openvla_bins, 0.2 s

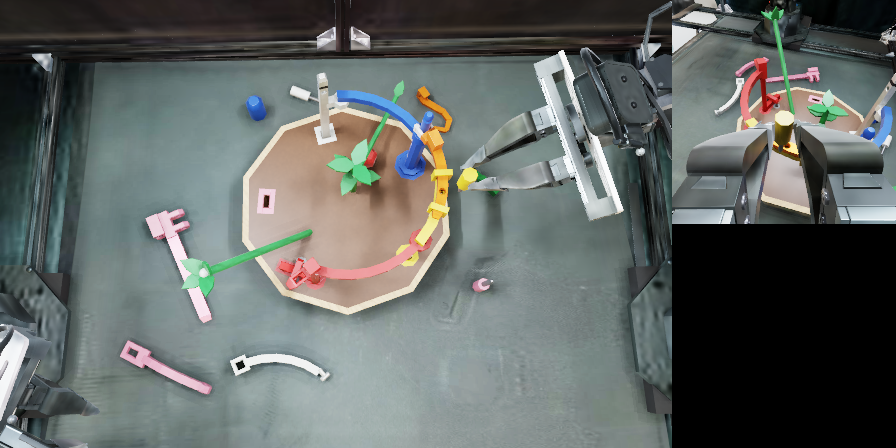R 137 -48 506, -88 31 37, -26 -95 17, 13. L -236 188 480, 47 37 80, 36 -91 21, 24. Camera 718, -1 -22 -98

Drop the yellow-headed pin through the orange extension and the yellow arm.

125 127 129 130 127 129 0 128 128 128 128 128 128 98
